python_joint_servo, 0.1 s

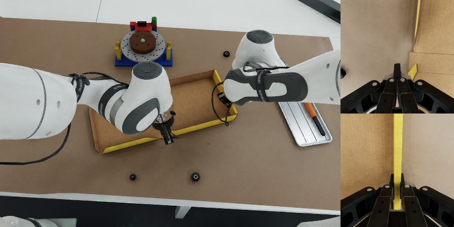R joints -6 10 24 -131 -7 140 5, 497 -234 29, -1 -1 -100, 35 -94 0, 10. L joints -32 4 -20 -136 -12 144 -149, 332 2 50, -7 -17 -98, 94 32 -12, 0. Camera -9 7 837, 49 -1 -87, 4 -100 4
right.servo_j([-0.106, 0.182, 0.426, -2.281, -0.128, 2.448, 0.081])
right.gripper.move(0.010)
left.servo_j([-0.555, 0.074, -0.345, -2.369, -0.203, 2.521, -2.595])
left.gripper.move(0.000)

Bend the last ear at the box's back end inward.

right.servo_j([-0.101, 0.167, 0.428, -2.304, -0.128, 2.470, 0.101])
right.gripper.move(0.000)
left.servo_j([-0.558, 0.108, -0.350, -2.374, -0.222, 2.552, -2.591])
